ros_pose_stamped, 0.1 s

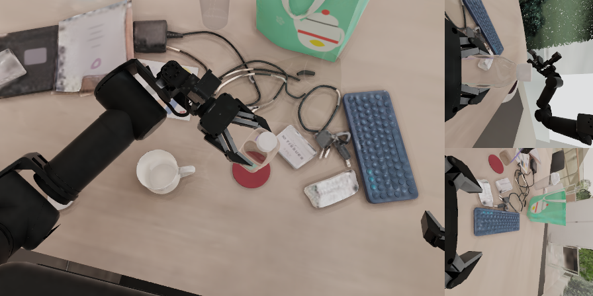R 352 -429 182, 74 33 -59, 37 -93 -5, 107. L 370 -73 167, -35 -90 -26, -92 38 -8, 58. Camera 159 -61 810, 29 8 -95, 27 -96 0
right_pose: {position: {x: 0.3518, y: -0.4287, z: 0.1817}, orientation: {x: -0.878, y: -0.159, z: -0.440, w: 0.106}}
right_gripper: {position: 0.1066}
left_pose: {position: {x: 0.3701, y: -0.0729, z: 0.1673}, orientation: {x: 0.422, y: -0.674, z: 0.363, w: 0.487}}
left_gripper: {position: 0.0579}

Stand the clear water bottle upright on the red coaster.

left_pose: {position: {x: 0.3717, y: -0.0744, z: 0.1603}, orientation: {x: 0.444, y: -0.609, z: 0.384, w: 0.534}}
left_gripper: {position: 0.0444}
